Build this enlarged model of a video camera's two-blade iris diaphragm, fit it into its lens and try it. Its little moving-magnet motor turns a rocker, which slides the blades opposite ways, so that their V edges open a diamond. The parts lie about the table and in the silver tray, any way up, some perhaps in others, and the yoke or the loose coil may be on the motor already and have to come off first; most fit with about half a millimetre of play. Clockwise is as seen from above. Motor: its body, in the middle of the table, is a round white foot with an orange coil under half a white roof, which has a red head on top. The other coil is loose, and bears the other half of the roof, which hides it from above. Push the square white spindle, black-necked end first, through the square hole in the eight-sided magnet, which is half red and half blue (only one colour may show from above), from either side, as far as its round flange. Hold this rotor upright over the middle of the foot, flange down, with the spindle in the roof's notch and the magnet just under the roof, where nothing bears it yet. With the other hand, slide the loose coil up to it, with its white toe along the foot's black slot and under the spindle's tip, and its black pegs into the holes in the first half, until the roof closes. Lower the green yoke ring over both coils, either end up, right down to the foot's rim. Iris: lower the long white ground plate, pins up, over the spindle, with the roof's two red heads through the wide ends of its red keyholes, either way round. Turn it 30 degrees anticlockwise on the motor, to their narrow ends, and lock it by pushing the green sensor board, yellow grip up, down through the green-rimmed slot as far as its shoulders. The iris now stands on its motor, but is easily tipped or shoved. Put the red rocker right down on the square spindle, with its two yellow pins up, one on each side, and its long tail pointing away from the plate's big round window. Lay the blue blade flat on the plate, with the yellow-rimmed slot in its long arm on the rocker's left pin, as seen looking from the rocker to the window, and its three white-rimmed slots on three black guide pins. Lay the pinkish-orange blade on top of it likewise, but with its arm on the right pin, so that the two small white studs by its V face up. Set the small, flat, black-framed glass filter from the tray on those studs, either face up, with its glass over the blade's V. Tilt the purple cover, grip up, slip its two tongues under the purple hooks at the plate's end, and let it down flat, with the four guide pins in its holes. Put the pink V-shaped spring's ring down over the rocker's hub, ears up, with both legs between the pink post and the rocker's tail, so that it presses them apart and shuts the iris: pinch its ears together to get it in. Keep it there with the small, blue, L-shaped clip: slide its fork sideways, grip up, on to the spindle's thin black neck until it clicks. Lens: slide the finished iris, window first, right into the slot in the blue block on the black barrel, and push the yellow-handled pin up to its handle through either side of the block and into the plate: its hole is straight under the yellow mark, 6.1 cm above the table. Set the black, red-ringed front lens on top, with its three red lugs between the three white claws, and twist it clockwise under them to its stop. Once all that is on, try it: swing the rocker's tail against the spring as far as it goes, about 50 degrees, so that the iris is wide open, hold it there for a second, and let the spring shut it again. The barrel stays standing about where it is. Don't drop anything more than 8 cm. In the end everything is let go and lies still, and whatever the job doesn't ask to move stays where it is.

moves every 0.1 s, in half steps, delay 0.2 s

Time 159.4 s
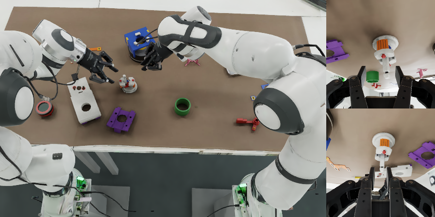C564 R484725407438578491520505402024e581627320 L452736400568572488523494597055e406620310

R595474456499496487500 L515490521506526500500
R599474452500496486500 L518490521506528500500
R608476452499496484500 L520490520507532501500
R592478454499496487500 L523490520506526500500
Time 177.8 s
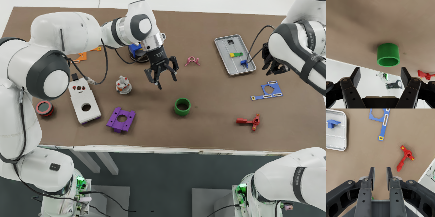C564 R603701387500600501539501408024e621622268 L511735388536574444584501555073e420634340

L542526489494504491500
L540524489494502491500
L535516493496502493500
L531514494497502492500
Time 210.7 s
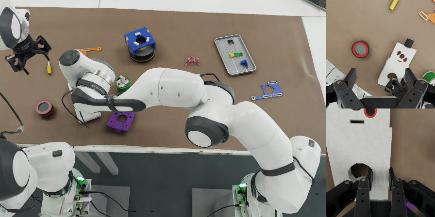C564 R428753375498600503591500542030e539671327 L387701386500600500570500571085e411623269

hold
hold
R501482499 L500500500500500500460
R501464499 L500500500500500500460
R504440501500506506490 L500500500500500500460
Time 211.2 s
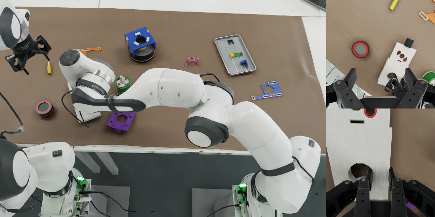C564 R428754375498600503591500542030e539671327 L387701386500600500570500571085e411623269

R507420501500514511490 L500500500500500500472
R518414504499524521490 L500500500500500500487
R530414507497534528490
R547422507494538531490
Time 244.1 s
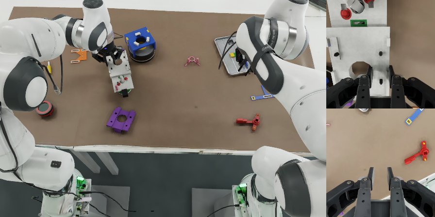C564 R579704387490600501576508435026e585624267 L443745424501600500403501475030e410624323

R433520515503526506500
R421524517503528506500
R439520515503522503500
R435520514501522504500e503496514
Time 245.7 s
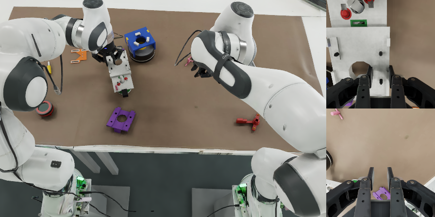C564 R534711391475597507538516409026e584622274 L443745424501600500403501475030e410624323

R431518524500526508500
R418520525499528510500
R438518522500522508500
R435518522499522510500
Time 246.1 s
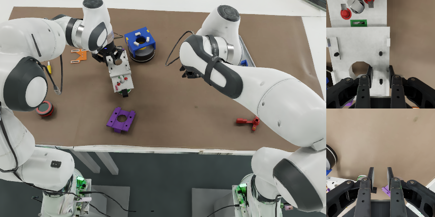C564 R522713391472596508528516405026e584621278 L443745424501600500403501475030e410624323

R431518524499524510500
R416520524497528511500
R435518520497520508500
R433518521497520508500e515494569
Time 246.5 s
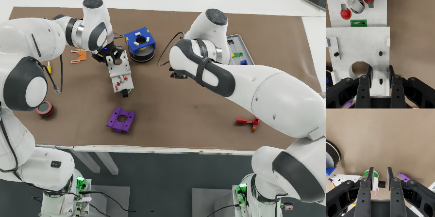C564 R511715393468594510516516403026e583621283 L443745424501600500403501475030e410624323

R433520524497522508500
R419522524496526510500
R435520520497518508500
R433516518497516511500
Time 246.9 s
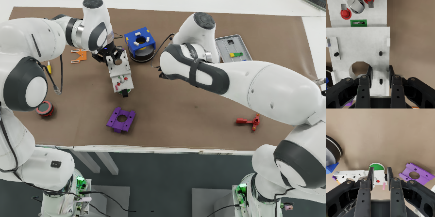C564 R501718394466593512504514401026e585620292 L443745424501600500403501475030e410624323

R452508520497510511500
R433510515496514516500
R417512512493516518500
R426514505493514516500
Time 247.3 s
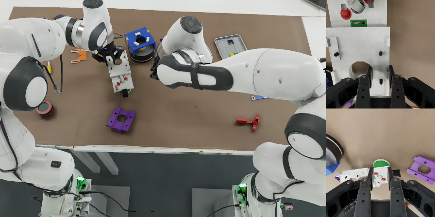C564 R492720396465593515494513401026e591620306 L443745424501600500403501475030e410624323

R418522503493514516500
R414520510494516514500
R409518514497520514500
R429510511500514511500e465522535
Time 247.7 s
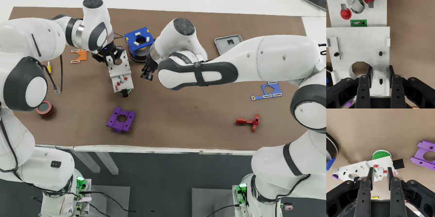C564 R482723396460591513485507401026e595624321 L443745424501600500403501475030e410624323

R435510511500512511500e462520524
R446508514501512510500
R449502514500512508500
R452500511500510508500
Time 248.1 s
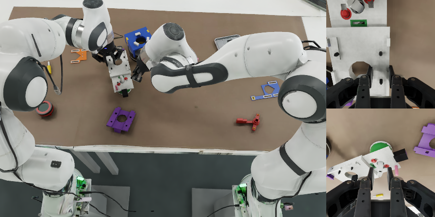C564 R473728397457589513477503403026e591628328 L443745424501600500403501475030e410624323

R462496513501508507500e470508499
R469498514504506507500e470506496
R473498513504506507500
R472496508504504507500
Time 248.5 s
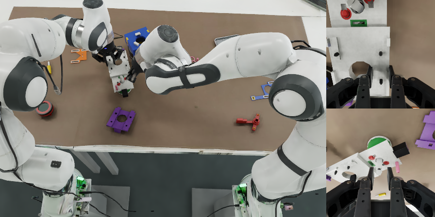C564 R468730398456589514472500404026e587630330 L443745424501600500403501475030e410624323

R475496508503504508500
R475498511503506508500e476504493
R475498511503506508500e473504490
R477492508504504507500
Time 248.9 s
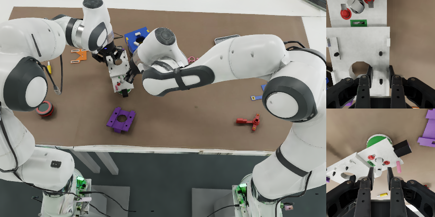C564 R465732398455588514469500405026e583631329 L443745424501600500403501475030e410624323

R480486506506500506500
R487482507506498506500
R491480511506498506500
R493482510506498506500
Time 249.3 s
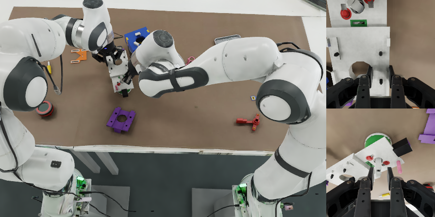C564 R463734398454588515466499406026e580631328 L443745424501600500403501475030e410624323

R493482510506496506500
R494486506506496503500
R497490503
R500494500
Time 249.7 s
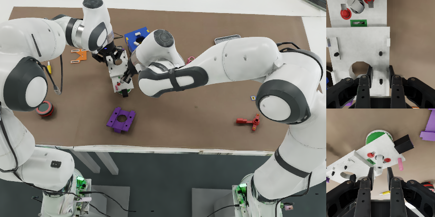C564 R463732399453587516467499406026e580632328 L443745424501600500403501475030e410624323

R501496499
hold
hold
hold
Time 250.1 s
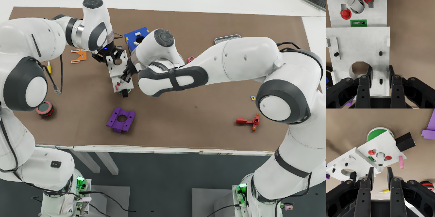C564 R462732400452586517467500405026e580632328 L443745424501600500403501475030e410624323

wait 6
R499506501
R494516503
R490524504
R486530506
R483536508e466516506
R479540510e460520506
R476540510
R472534508
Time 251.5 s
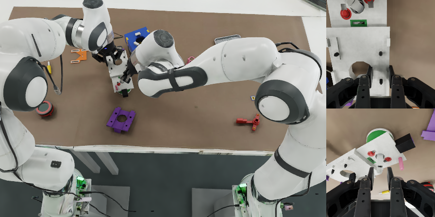C564 R462733400453587517468500405026e579632328 L443745424501600500403501475030e410624323

R472532511
R473532515
R473532515e462524510
R473534515e462524507
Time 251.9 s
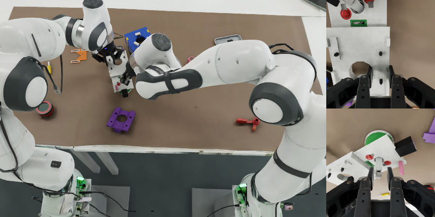C564 R461736399453587517468501405026e576633328 L443745424501600500403501475030e410624323

R475528511
R475522508
R479518510
R483516511
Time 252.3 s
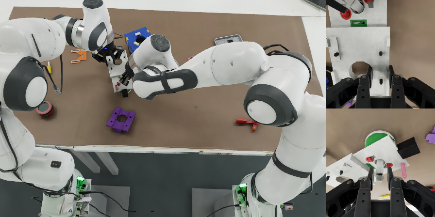C564 R460739400453587517468501405026e574634328 L443745424501600500403501475030e410624323

R486516511
R484516510
R484516507
R486512506
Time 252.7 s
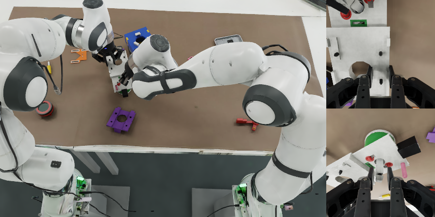C564 R459739401453587517468501405026e573635328 L443745424501600500403501475030e410624323

R492506503
hold
R501496501
R504494499
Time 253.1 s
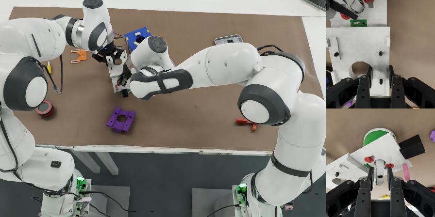C564 R457741401452586517468500405026e571636329 L443745424501600500403501475030e410624323

R506496497
R506498497
R506498497
R506498497
R506498497
R506498497
R506498497
R506498497500500500473
R506498497500500500473
